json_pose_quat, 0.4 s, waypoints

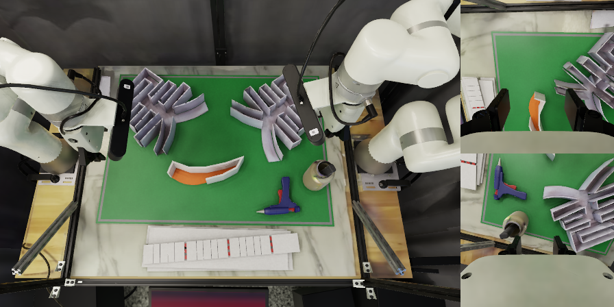R -16 -283 307, 0 2 -100, 97 26 0, 46. L -58 270 283, 0 4 -100, 100 0 0, 70. Camera -332 -57 970, 34 1 -94, 0 -100 -1
{"right": {"position": [-0.016, -0.283, 0.307], "rotation": [0.008, -0.608, -0.794, -0.007], "gripper": 0.046}, "left": {"position": [-0.058, 0.270, 0.283], "rotation": [0.017, -0.706, -0.708, -0.014], "gripper": 0.070}}

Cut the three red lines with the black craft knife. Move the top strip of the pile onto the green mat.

{"right": {"position": [-0.041, -0.303, 0.277], "rotation": [0.005, -0.370, -0.929, -0.006], "gripper": 0.045}, "left": {"position": [-0.152, 0.248, 0.220], "rotation": [0.011, -0.699, -0.715, -0.011]}}
